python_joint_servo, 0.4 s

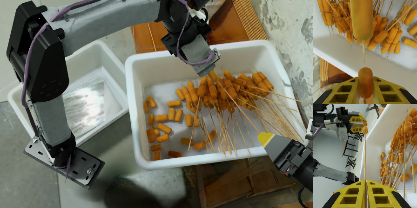R joints 14 52 17 17 -55 52, 212 -116 196, 32 93 -17, 31 -28 -91, 2. L joints -26 102 92 -60 10 95, 350 103 183, 22 -31 -92, -79 50 -36, 14. Camera -78 -16 802, 38 21 -90, 47 -88 0
right.servo_j([0.247, 0.909, 0.303, 0.295, -0.966, 0.916])
right.gripper.move(0.002)
left.servo_j([-0.461, 1.773, 1.600, -1.051, 0.178, 1.662])
left.gripper.move(0.014)

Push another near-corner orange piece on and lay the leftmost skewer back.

right.gripper.move(0.000)
left.servo_j([-0.505, 1.766, 1.595, -1.047, 0.165, 1.620])
left.gripper.move(0.010)
